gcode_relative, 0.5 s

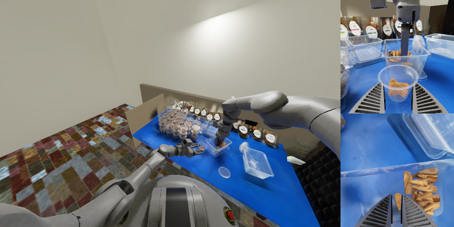R 565 -369 39, 0 0 -100, 34 -94 0, 18. L 529 -220 45, 34 -88 -34, -93 -36 0, 53. Base. Camera 34 26 693, 84 0 -54, 0 -100 0

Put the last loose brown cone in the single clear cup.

T1 G91 G1 X-4.3 Y-4.1 Z-10.3 A-0.5 B0.1 C0.3 S18.4
T2 G91 G1 X0.0 Y0.0 Z0.0 A0.0 B0.0 C0.0 S51.8
